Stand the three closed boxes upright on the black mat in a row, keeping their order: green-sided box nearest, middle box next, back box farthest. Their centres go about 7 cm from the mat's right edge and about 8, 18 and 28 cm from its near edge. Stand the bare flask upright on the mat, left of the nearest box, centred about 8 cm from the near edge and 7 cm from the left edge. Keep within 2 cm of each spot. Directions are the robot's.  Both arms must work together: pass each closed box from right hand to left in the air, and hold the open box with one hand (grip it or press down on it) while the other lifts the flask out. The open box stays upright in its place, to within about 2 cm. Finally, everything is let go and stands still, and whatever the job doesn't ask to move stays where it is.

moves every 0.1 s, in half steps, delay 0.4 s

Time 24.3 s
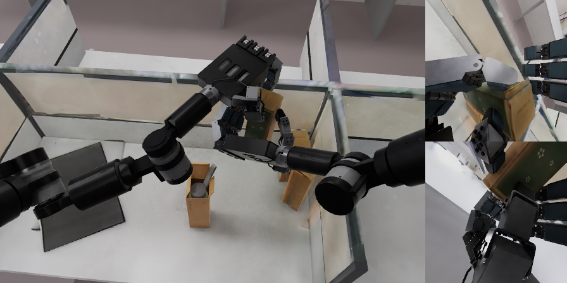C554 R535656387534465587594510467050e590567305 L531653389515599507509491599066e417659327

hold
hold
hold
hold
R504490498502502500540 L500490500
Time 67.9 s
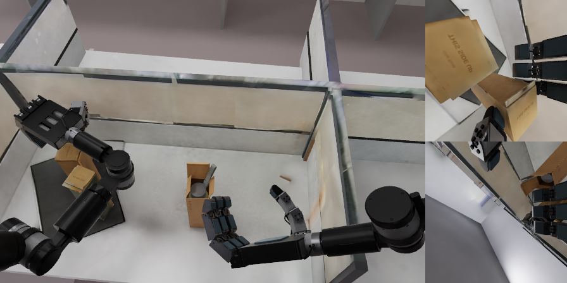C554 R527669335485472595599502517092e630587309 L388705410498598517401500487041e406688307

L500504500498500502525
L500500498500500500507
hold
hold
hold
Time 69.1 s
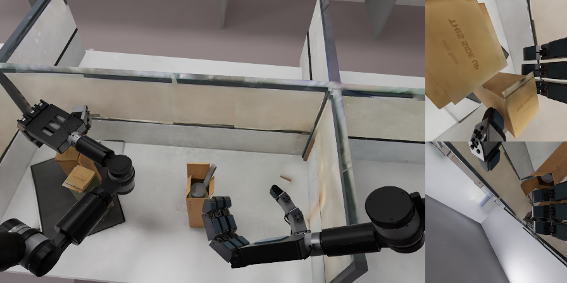C554 R527669335485472595599502517092e630587309 L388708411499598519401501487065e406688307

L500472500
L500472500
L500470502
L500470502
L500474500
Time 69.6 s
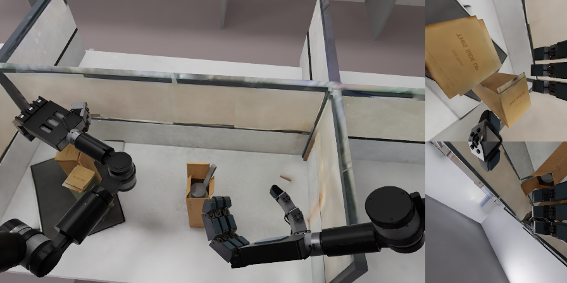C554 R527669335485472595599502517092e630587309 L390703409499598519401501487091e407688307

L500486500
hold
hold
hold
R474526500496496498500e470510523
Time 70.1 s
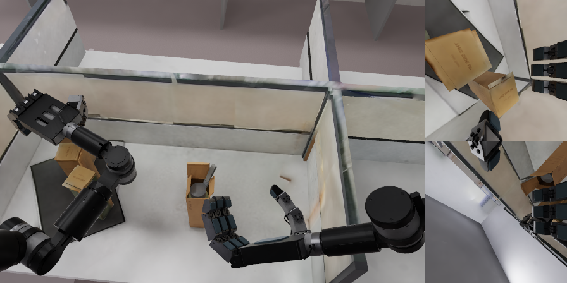C554 R527669335485472595599502517092e629587310 L389696409498598519401501487091e407687307

R409584492483486493500e395536565
R355628466473476492500e339564584
R369612449475476494500e361564560
R437550465492486497500e434534524
R487512489
hold
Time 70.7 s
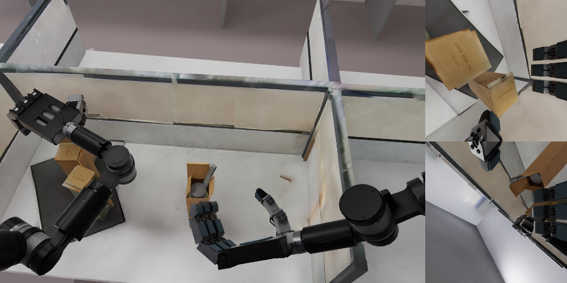C554 R515680335480480596598502521092e619591316 L389696409498598519401501487091e407687307

hold
hold
R495514512498506500500e492516505
R485550537498518500500e465550517
R473592559496534502500e434592526
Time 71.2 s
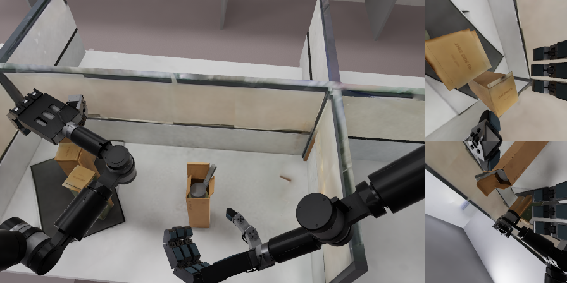C554 R503691329471488595596501529092e602600323 L389696409498598519401501487091e407687307

R457610558497542506500e416624521
R451608538495542512500e414632507
R457590516493536517500e427616494
R470554499495522514500e455576490
R485520493499506506500e482530496
R496504498
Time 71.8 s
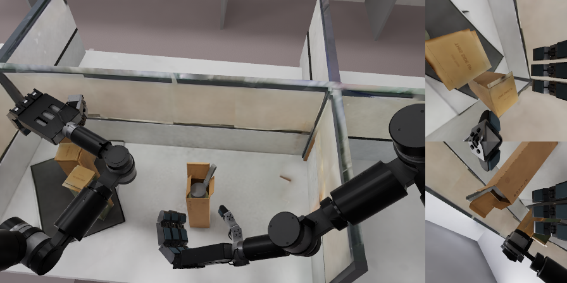C554 R497709342499490600600505502092e591617326 L389696409498598519401501487091e407687307

hold
hold
hold
hold
R503498512500500500495
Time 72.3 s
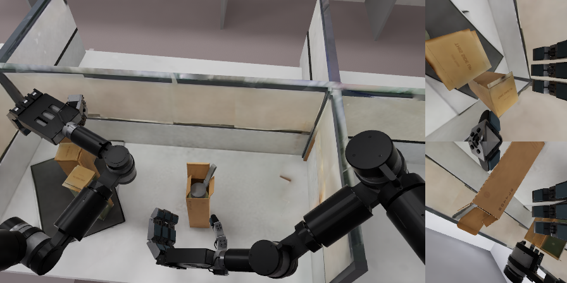C554 R492719342513494599598513488092e582632326 L389696409498598519401501487091e407687307

R506498522500500500495
R506498526
R506498524
R504498522
R503498516
R503500514
R501500514
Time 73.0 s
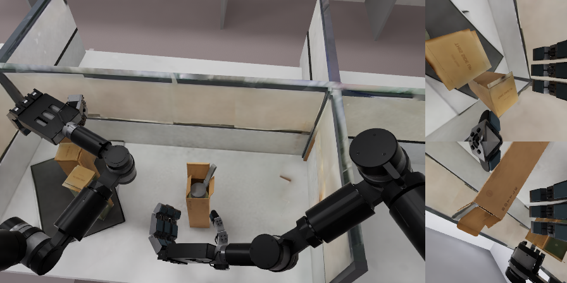C554 R492719346512494599599513489086e583631326 L389696409498598519401501487091e407687307

R499500516
R499500514
R501500512
R501500510
R501500510
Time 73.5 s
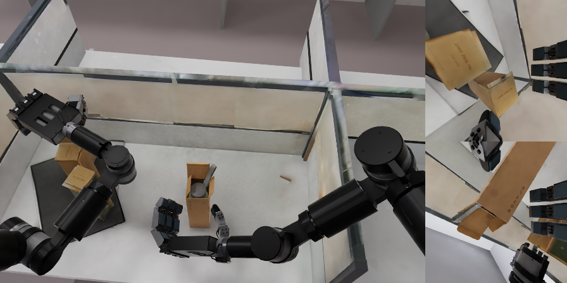C554 R493719350512493599599512489086e585630326 L389696409498598519401501487091e407687307

R501500510
R501500508
R501500506
R499500506
R499500506
